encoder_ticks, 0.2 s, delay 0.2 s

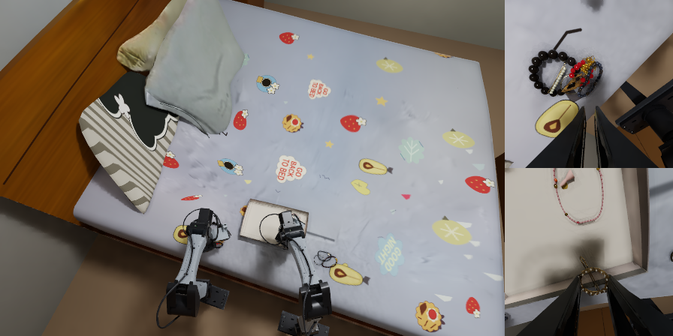R joints 29 107 82 -61 3 45, 321 -60 89, 10 -1 -100, -27 -96 -2, 36. L joints 13 76 55 -69 0 63, 201 275 105, 0 -1 -100, -77 -63 0, 15. Camera 42 16 1375, 41 13 -90, 31 -95 0
2378,3260,2983,1353,2083,2555,36,2192,2914,2672,1265,2050,2770,15

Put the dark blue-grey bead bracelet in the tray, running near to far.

2415,3289,3040,1349,2091,2576,32,2193,2927,2678,1265,2050,2832,14
